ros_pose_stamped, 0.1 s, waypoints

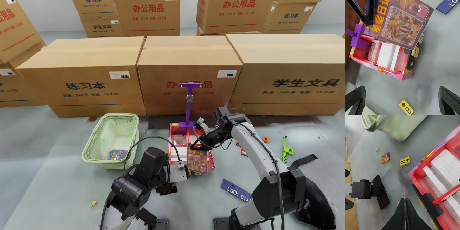R 270 -18 238, -5 79 -61, 67 -43 -60, 2. L 161 81 251, 50 -45 -74, -87 -25 -43, 87. Camera -71 69 822, 68 1 -73, -1 -100 -2
right_pose: {position: {x: 0.2703, y: -0.0183, z: 0.2383}, orientation: {x: -0.832, y: -0.334, z: -0.140, w: 0.419}}
right_gripper: {position: 0.0018}
left_pose: {position: {x: 0.1607, y: 0.0813, z: 0.2510}, orientation: {x: 0.704, y: -0.613, z: 0.359, w: 0.005}}
left_gripper: {position: 0.0869}

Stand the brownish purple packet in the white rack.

right_pose: {position: {x: 0.2925, y: -0.0256, z: 0.2477}, orientation: {x: -0.769, y: -0.424, z: -0.189, w: 0.439}}
right_gripper: {position: 0.0000}
left_pose: {position: {x: 0.1707, y: 0.1082, z: 0.2574}, orientation: {x: 0.781, y: -0.518, z: 0.349, w: -0.006}}
left_gripper: {position: 0.0885}
